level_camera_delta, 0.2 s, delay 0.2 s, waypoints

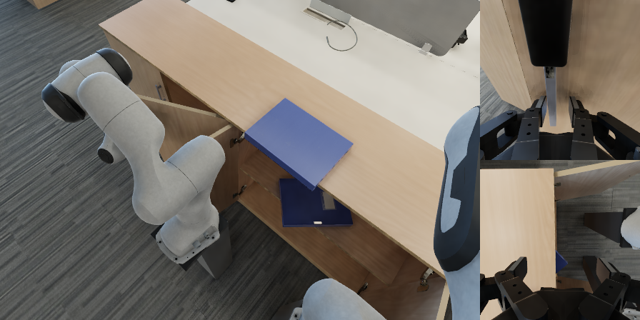R 453 558 208, 1 100 -1, -68 0 -73, 85. L -425 1089 787, 24 57 78, 96 -1 -29, 29. Camera 1278, 0 87 50, 100 0 0

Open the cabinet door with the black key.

L496499501500501501514
